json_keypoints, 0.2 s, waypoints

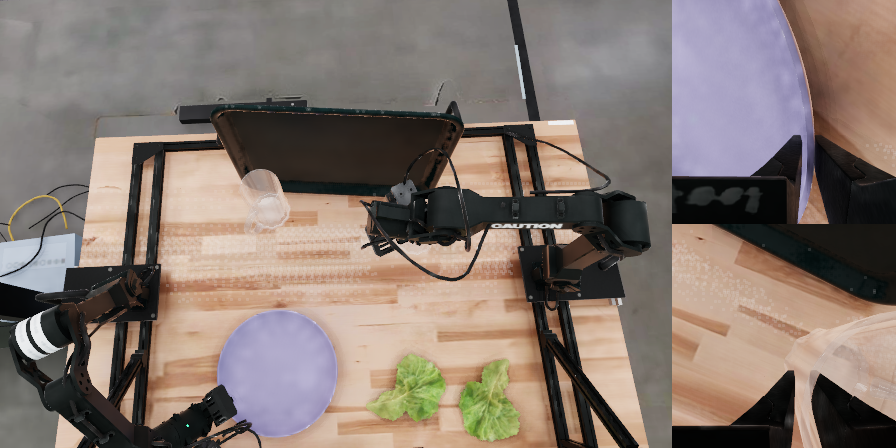R 104 -135 149, 35 10 -93, 36 -93 4, 8. L -230 249 29, 32 -50 -81, -39 71 -59, 6. Camera -163 6 1003, 30 0 -95, -5 -100 -1
{"right": {"points": [62.1, -146.2, 260.4, 98.8, -121.7, 148.0, 108.9, -147.4, 149.1]}, "left": {"points": [-267.4, 309.1, 125.7, -234.6, 258.2, 21.2, -224.4, 239.5, 36.9]}}

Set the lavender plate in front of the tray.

{"right": {"points": [96.4, -131.9, 242.6, 140.8, -113.3, 132.2, 145.7, -132.7, 132.7]}, "left": {"points": [-267.2, 308.7, 125.4, -233.2, 256.4, 22.4, -225.4, 242.2, 34.1]}}
